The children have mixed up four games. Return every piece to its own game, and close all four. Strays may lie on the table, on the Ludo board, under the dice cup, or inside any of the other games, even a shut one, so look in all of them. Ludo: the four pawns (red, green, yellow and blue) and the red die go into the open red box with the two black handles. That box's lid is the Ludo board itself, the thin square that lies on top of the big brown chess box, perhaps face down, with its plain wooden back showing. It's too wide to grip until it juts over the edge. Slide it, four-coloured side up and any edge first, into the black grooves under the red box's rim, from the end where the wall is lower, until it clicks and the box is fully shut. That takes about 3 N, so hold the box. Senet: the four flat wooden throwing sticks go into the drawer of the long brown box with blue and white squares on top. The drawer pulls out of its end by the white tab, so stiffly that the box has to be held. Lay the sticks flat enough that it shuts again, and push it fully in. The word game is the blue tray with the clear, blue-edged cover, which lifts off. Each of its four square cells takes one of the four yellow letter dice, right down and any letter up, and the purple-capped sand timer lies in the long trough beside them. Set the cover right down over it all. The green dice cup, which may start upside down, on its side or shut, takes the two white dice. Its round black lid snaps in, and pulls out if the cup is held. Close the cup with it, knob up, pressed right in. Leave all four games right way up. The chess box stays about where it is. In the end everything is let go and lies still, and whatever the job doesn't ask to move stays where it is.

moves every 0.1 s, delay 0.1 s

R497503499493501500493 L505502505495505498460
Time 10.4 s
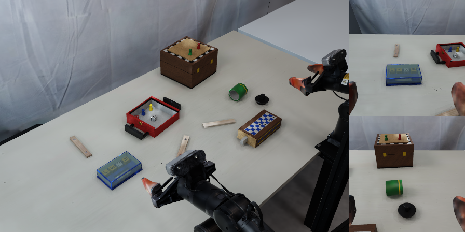C540 R599676511434525571574503567099 L493671412441528576578496562100

R495506498486501499493 L509505510490510496460
R493508497480501499500 L513507515485514494460
R492505497478502500500 L515507517483515493464
R491505497477503500500 L515507518482515494477
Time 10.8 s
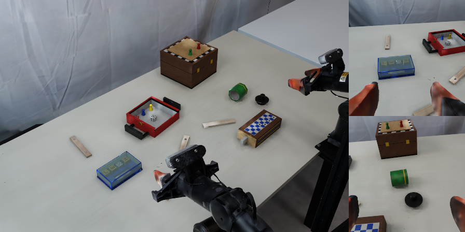C540 R597679509435537566574513566093 L496673415451539578584500554046

R491506497477504500500 L516508518482515494491
R491506497477505500500 L516508519482515494500
R490507497477506500500 L517508519482516495500
R490507497477508500500 L519509521482517495500
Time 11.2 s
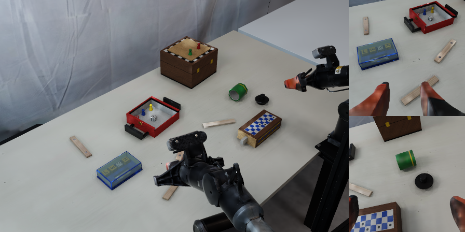C540 R595682507437554556576529558093 L501676421465557574592505539031

R489507497478508499500 L520509521482518495500
R490507497479509497500 L520510522482517496500
R491507498480510497500 L521510523481517497500
R492507499480511497500 L523511524482517498500
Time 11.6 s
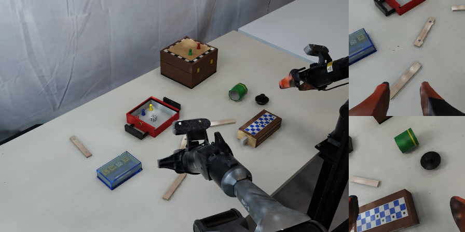C540 R592684505442568545581542541093 L508679428482573566598507519031

R491508498480511497500 L523511524482517499500
R490508497480511497500 L524512525482517499500
R490508497480512497500 L525512526482517500500
R489509496480512497500 L526513528483518501500
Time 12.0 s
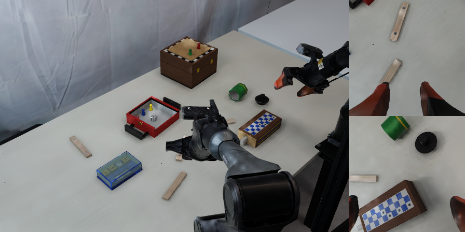C540 R589687504450579536586546521093 L516683436495585552600507499031

R489509496480512496500 L528514529483519501500
R489509496481513496500 L529515530485519502500
R490508496482513496500 L529515531486519502500
R492506497487510497500 L523511523489515501500
